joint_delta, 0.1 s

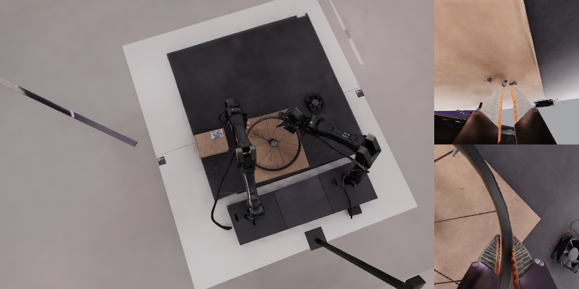R joints 36 116 86 -40 12 -12, 412 -66 105, 40 1 -92, 60 -75 26, 14. L joints -6 160 145 -83 34 -64, 479 131 26, -19 -54 -82, 87 -48 11, 11. Camera 196 416 1303, 18 -6 -98, -33 -94 0

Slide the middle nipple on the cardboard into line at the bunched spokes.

R501502506498497500496 L496515501499502502501
